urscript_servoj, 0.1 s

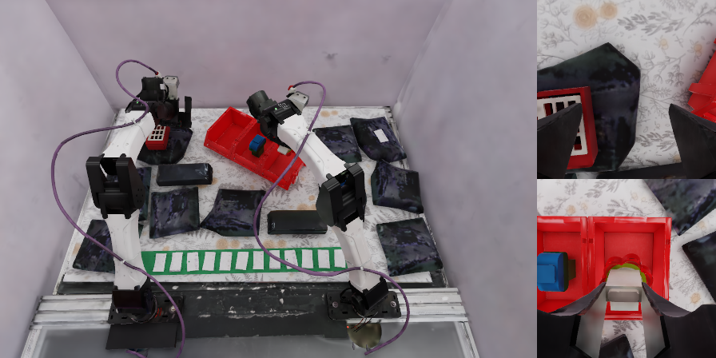R joints 32 132 132 -68 38 56, 476 -106 165, 58 -37 -72, -54 -84 0, 31. L joints -2 134 121 -32 3 3, 602 274 120, 70 -9 -71, -11 -99 1, 90. Camera -126 -34 912, 52 -1 -85, -2 -100 0
servoj([0.5569, 2.3012, 2.3121, -1.1928, 0.6643, 0.9857]) # right
rq_move(167) # right
servoj([-0.0431, 2.3376, 2.1135, -0.5628, 0.0571, 0.0496]) # left
rq_move(2) # left

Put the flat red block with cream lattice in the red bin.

servoj([0.5578, 2.2995, 2.2983, -1.1943, 0.6873, 0.9910]) # right
rq_move(197) # right
servoj([0.0689, 2.4403, 2.2803, -0.6428, 0.0681, 0.0721]) # left
rq_move(1) # left
